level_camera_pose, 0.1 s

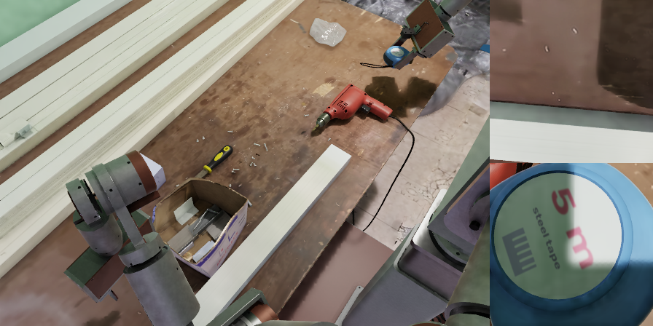R 455 789 932, -49 87 -3, -5 1 100, 67. L -228 765 257, -3 100 -1, 58 2 82, 84. Camera 914, 0 82 57, 100 0 0
R614697483451587497495501600067 L443691314497600499558502582084

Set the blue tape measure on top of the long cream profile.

R614694483450587497495500600026
